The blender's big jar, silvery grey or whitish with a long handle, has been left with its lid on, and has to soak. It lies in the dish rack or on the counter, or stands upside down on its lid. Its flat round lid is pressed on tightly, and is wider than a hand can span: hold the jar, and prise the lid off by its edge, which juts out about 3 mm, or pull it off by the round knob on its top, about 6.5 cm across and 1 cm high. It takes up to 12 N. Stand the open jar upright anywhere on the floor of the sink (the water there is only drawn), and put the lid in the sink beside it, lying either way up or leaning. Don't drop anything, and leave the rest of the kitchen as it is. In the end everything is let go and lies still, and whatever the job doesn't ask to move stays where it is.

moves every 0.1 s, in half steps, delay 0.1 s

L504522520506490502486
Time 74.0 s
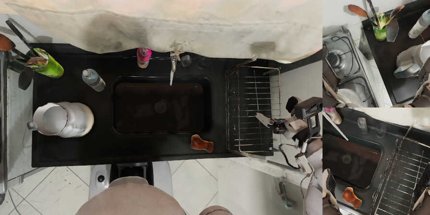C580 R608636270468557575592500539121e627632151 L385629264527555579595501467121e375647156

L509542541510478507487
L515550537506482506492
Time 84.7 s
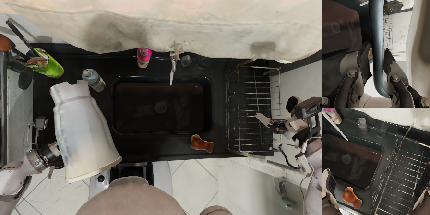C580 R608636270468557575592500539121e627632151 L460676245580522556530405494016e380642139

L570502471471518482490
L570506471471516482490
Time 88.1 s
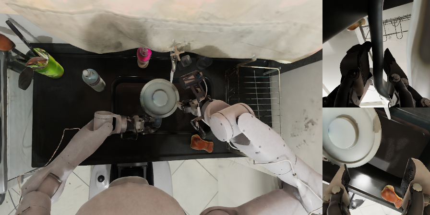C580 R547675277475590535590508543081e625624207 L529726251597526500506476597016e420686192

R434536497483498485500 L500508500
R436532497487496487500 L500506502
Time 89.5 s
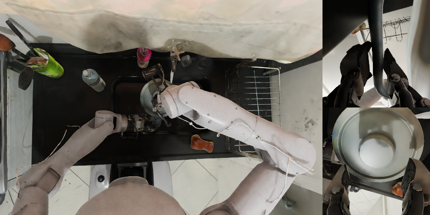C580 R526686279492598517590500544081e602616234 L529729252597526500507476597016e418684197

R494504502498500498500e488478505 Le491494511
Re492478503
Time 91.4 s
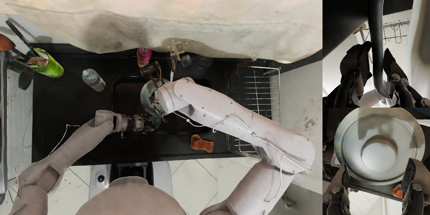C580 R525689282492599515590500544081e599612236 L529730252596527499507480598016e417684198

R500508500 L502510500e497494514
R500510500 L498510498
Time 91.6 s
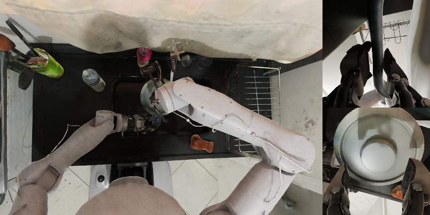C580 R525689282493598516590500544081e598612236 L530731252596526499506481598016e417683199

R500514498 L498512498
R500512498 L500510498
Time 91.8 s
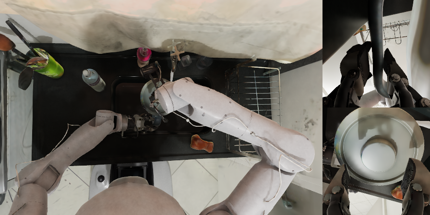C580 R525690282493598516590500544081e598612236 L529731252596526499507481598016e417683200

R500510498 L500510500
R500510500 L502508500
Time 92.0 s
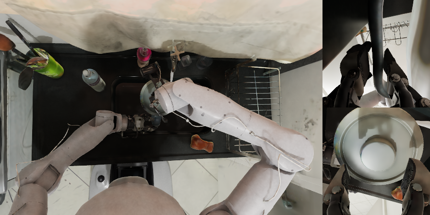C580 R525691282493598516590500544081e598613236 L529733252596527499507481598016e418683200

R502512498 L502510500
R502512498 L502510498
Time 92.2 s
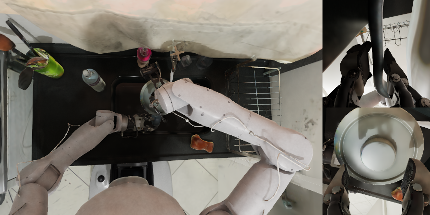C580 R525692282493598516590500544081e598613236 L529733252596527499506481598016e418683200

R500512498 L500510498
R500512498 L500510498
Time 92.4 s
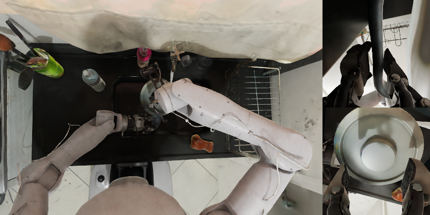C580 R525693282493598516590500544081e598614236 L529734252596526499506481598016e419683200

R500512498 L500514498
R500512500 L500516498
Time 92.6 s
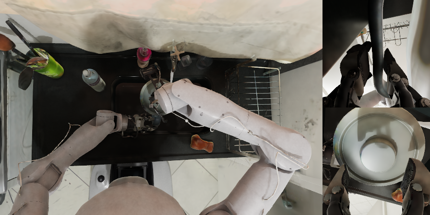C580 R525694282493598516590500544081e598614237 L530734252597526499506480598016e419683201

R500514500 L498520496
R500500500 L500500500500500500490
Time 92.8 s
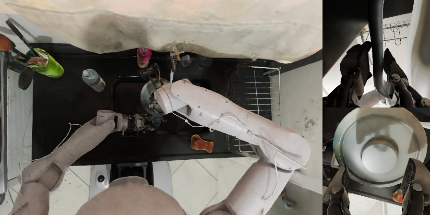C580 R525695282493598516590500544081e598615237 L530734252597525499506480598016e420683201

R500500500 L500500500
hold
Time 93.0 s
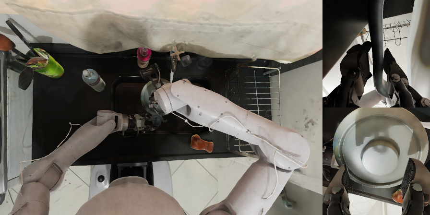C580 R525695282493599516590500544081e598615237 L530735252597525499506480598016e420683201

hold
L500504498
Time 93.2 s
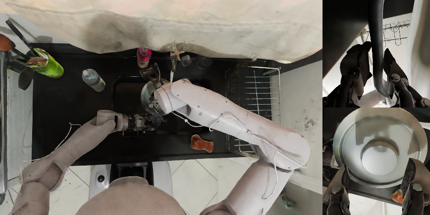C580 R525695282493599516590500544081e598615237 L530735252597525499506480598016e420683201

L500506498
L500504498
L498504498
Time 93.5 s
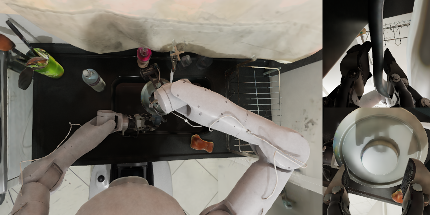C580 R525695282493599516590500544081e598615237 L530734253597525499506480598016e420683201

L498504498
L498504498
L498504498
L498504498
L498504500
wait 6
R500504500
R502508500
R502512500
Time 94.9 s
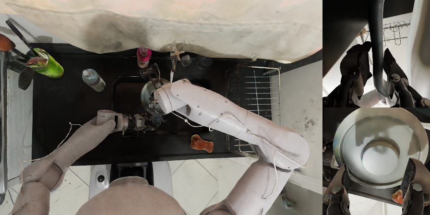C580 R525696282493598516590500544081e598615237 L530734253597524499506480598016e420683201

R504512500
R504514500
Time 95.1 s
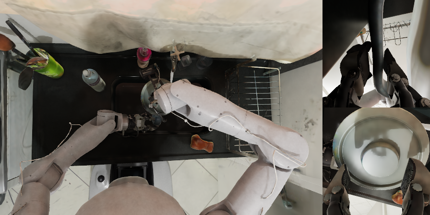C580 R525697282492598516590500544081e598616237 L530734253597525499506480598016e420683201

R504514500
R504512498
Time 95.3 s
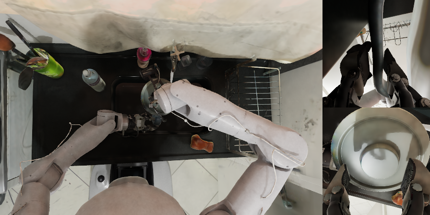C580 R525698282492598516590500544081e598616237 L530734253597525499506480598016e420683201

R504512498
R502512498
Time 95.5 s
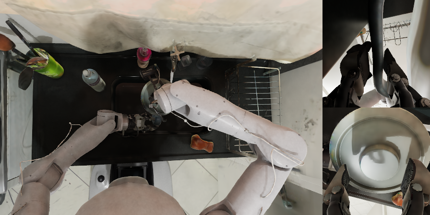C580 R525699282492598516590500544081e598617237 L530734253597525499506480598016e420683201

R502510498
R502508500
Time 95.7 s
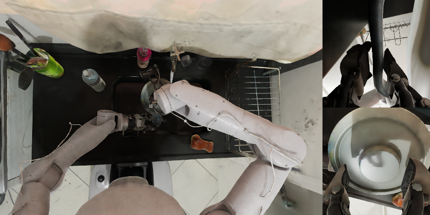C580 R525700282492598516590500544081e598617237 L530734253597525499506480598016e420683201

R502510500
R502512498
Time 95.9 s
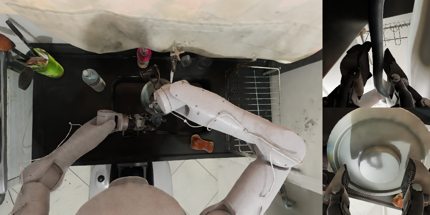C580 R525700282492598516590500544081e598618237 L530734253597525499506480598016e420683201

R502512498
R502510498
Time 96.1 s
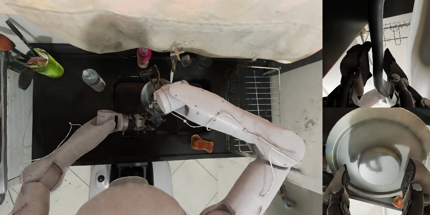C580 R525701282492598516590500544081e598618237 L530734253597525499506480598016e420683201

R502510500
R502510500
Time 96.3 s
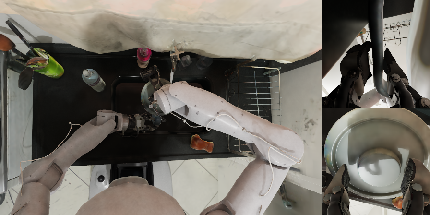C580 R525702282492598516590500544081e598618237 L530734253597525499506480598016e420683201

R502512498
R500500500
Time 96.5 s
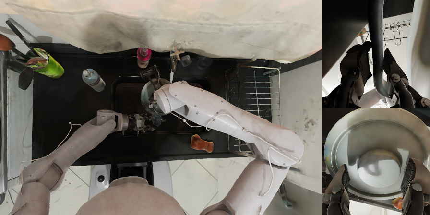C580 R525702283492598516590500544081e598618238 L530734253597525499506480598016e420683201

hold
hold
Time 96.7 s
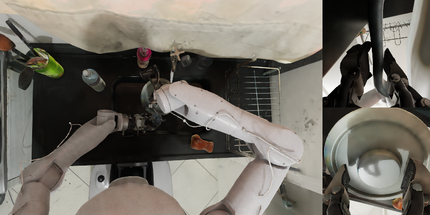C580 R525702283492598516590500544081e597619238 L530734253597524499506480598016e420683201

hold
R502500498500500500460
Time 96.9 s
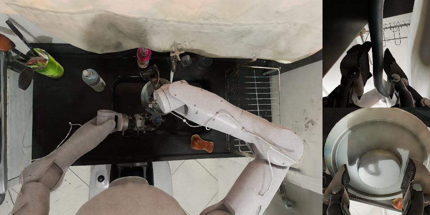C580 R525702283493598516590500544081e597618238 L530734253597524499506480598016e420683201

R500500498500500500460
R500504496500500500460
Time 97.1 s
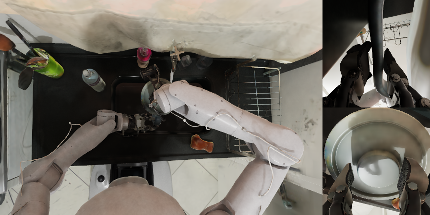C580 R525702284493598517590499544065e597618238 L530734253597525499506480598016e420683201

R498504494498500500460
R498504494498500500460
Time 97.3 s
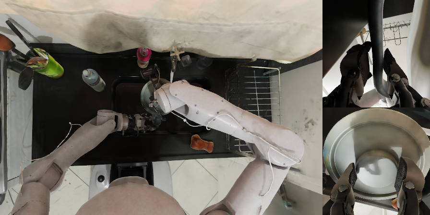C580 R526702284493598517590499544060e598618238 L530734253597525499506480598016e420683201

R498504494498500500460
R498504494
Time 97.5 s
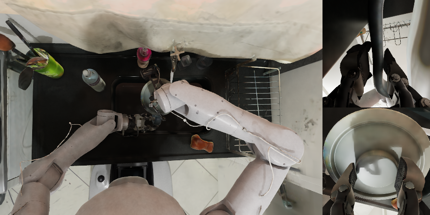C580 R526702284493598517590499544060e598618238 L530734253597525499506480598016e420683201

R498504494
R498504494
R498504494
R502498498
R504494502
R504494502
R502492504
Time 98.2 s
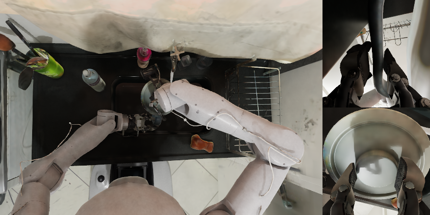C580 R526702284493598516590500544060e598618238 L530735253597525499506480598016e420683201

R502492506
R500490506
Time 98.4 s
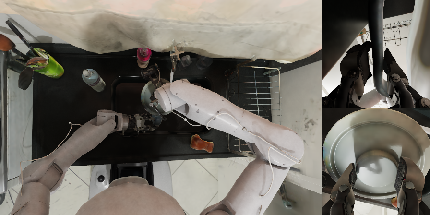C580 R526701283493599515590500544060e597618238 L530735253597525499506480598016e420683201

R500490506
R500488506
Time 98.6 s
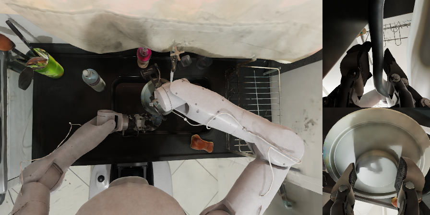C580 R526701283493599515590500544060e597618238 L530735253597525499506480598016e420683201

R500488506
R500488506
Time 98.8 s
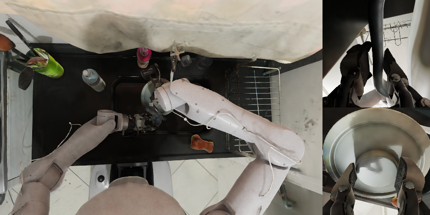C580 R526701283493599515590500544060e597618238 L530735253597525499506480598016e420683201

R499488508
R502492504
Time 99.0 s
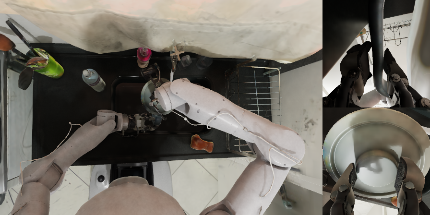C580 R526700284493599515590500544060e597617238 L530735253597525499506480598016e420683201

R502492502
R500492502
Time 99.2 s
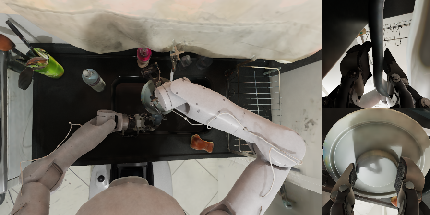C580 R526699284493599516590500544060e597617238 L530735253597525499506480598016e420683201

R500492502
R500494500
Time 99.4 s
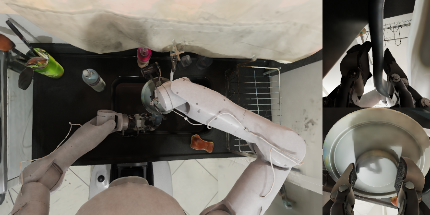C580 R526699284493598516590499544060e597617237 L530735253597525499506480598016e420683201

R500490500
R500486500
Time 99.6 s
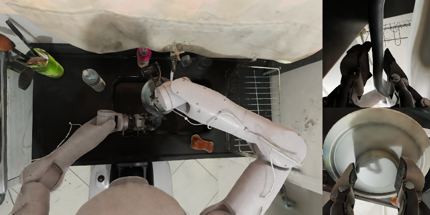C580 R526699284493598516590499544060e597616237 L530735253597525499506480598016e420683201

R498474502
R498464500
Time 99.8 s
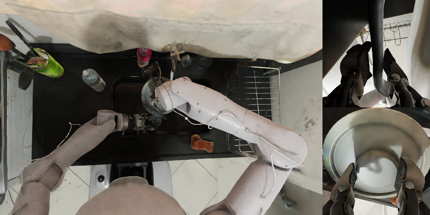C580 R526697284493599516590499544060e598616237 L530735253597525499506480598016e420683201

R498474502
R500488502
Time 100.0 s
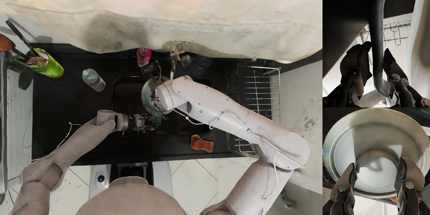C580 R526694284493599516590499544060e598614237 L530735253597525499506480598016e420683201

hold
hold
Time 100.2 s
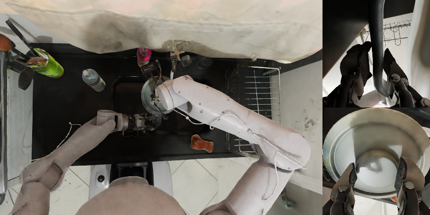C580 R526693285493598516590499544060e598614237 L530735253597525499506480598016e420683201

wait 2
R504486472502498498490 L502500498500500500514
R508476446504498496490 L502500498500500500514
R509470436504496494490 L502500500500500498511
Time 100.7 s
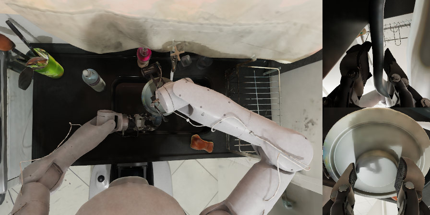C580 R526692281494598517590498544060e599613236 L530735252597525499506480598021e420683201

R526472444505496490490 L494492502
R544476449505498488490 L486486501
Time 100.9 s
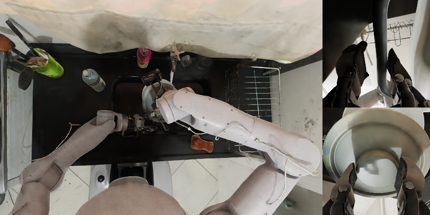C580 R528689275496598518589495545060e602611233 L530735252597525499506480598028e420683201

R549478456505500488490 L482482501
R557488468507500490490 L478480502500506500500
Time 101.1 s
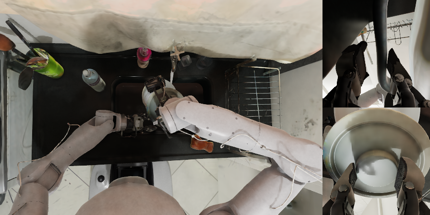C580 R532687269500598519589491545060e605608230 L528734252597525499506480598028e418683201

R568498479507500492490e539476455 L476478502500510500500
R572504481505502492490e540480451 L475474506502512498500
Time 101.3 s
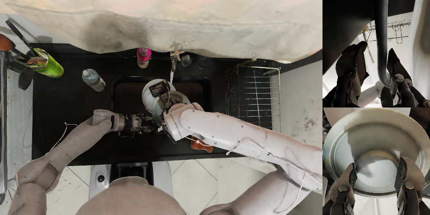C580 R538686267503598522588487546060e608606227 L525733252597525496509481598028e416682201

R571508487504502494490 L480470501502512498500
R571516491504500498490 L482466501502512500500
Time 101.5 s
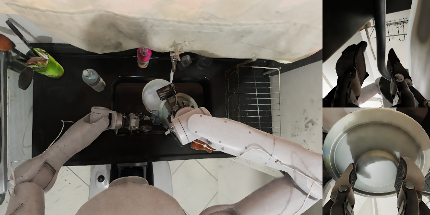C580 R545686265506597523588484545060e613605222 L523731252596525492513481597028e414681203

R571520489 L484462499502514498500
R567528489502502502490 L490444497502510498500e472474524
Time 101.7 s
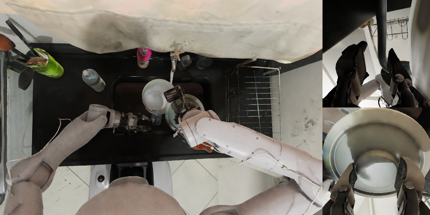C580 R552688264506597525587483545060e617606216 L521728251596525487518481596028e412679204

R565536491502504506490 L494434494502508498500e465472517
R561538489501504508490 L497428490502508498500
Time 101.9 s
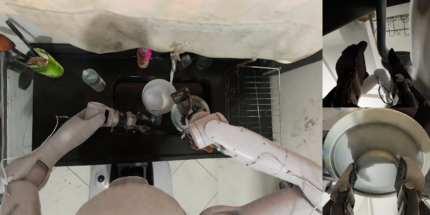C580 R559691264505596526588483545060e622610210 L520722251596525485521481596028e409677206

R551548492499504510490 L497428492
R540560495497502514490 L494420494
